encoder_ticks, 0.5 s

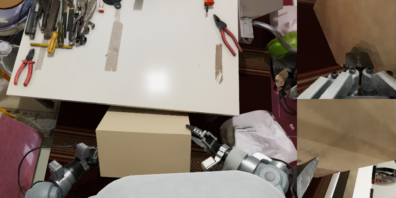R joints -112 67 40 119 -88 43 8, 269 -122 7, 62 71 -34, 21 27 94, 101. L joints 109 -65 -38 -103 -26 1 40, 266 172 -94, 64 -64 -42, -53 -77 36, 0. Camera 104 25 901, 31 -2 -95, -5 -100 0
777,2812,2508,3400,1051,2540,2143,101,3284,1305,1619,873,1755,2065,2506,0

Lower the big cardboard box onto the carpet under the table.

825,2779,2363,3204,818,2287,2487,101,3154,1320,1680,954,1743,2208,2507,0
